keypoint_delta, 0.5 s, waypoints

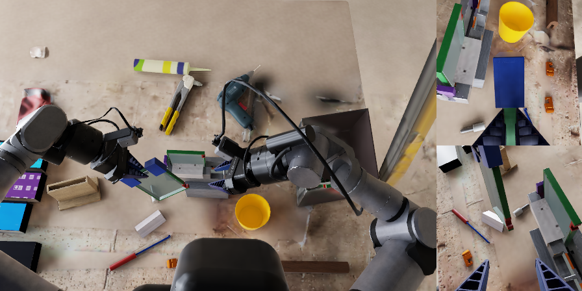R -22 874 311, -75 65 10, 31 21 93, 46. L -203 888 325, 69 71 -12, 9 -26 -96, 10. Camera 1173, -1 91 41, 100 1 0

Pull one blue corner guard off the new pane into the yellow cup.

R453448526515495442473490459 L549510472530468520535459502
